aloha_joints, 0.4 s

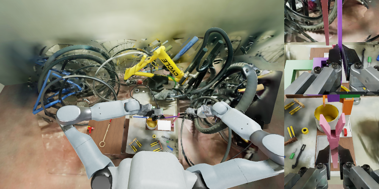R joints -98 -36 33 100 73 22 -53, 399 -219 211, 2 74 -67, 100 0 3, 12. L joints 135 50 -90 -112 -81 14 22, 376 -109 233, -2 -78 -63, -100 2 0, 5. Camera 79 34 1187, 46 3 -89, 5 -100 -1
[2.351, 0.875, -1.575, -1.957, -1.410, 0.248, 0.386, 0.05, -1.704, -0.625, 0.574, 1.739, 1.273, 0.386, -0.926, 0.12]

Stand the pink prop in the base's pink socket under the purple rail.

[2.351, 0.875, -1.575, -1.957, -1.410, 0.248, 0.386, 0.00, -1.657, -0.608, 0.537, 1.782, 1.271, 0.371, -0.924, 0.00]
